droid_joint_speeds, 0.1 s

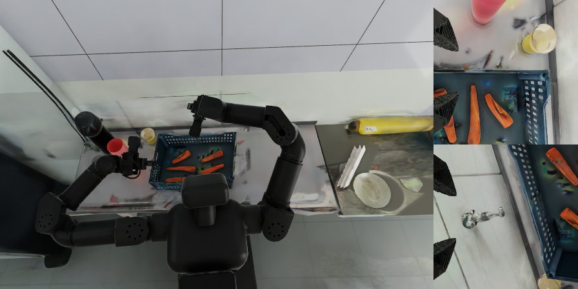R joints -134 -20 119 -99 -7 6 56, 564 9 415, 55 9 -83, 24 93 26, 61. L joints -107 91 -105 -128 134 51 50, 381 309 227, 41 -9 -91, -15 -99 3, 60. Camera -123 -39 1359, 46 -2 -89, -8 -100 -1

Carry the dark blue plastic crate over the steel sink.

done
